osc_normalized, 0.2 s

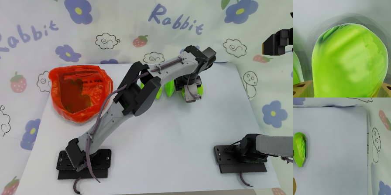R 277 -357 310, 46 -1 -89, -1 -100 1, 94. L 311 -134 24, 10 -15 -98, -10 98 -16, 55. Camera -51 93 640, 45 -4 -89, -4 -100 3

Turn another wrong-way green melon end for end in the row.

[0.000, 0.000, 0.000, 0.000, 0.000, 0.000, -1.00, -0.004, 0.006, 0.003, 0.000, 0.000, 0.000, -0.16]
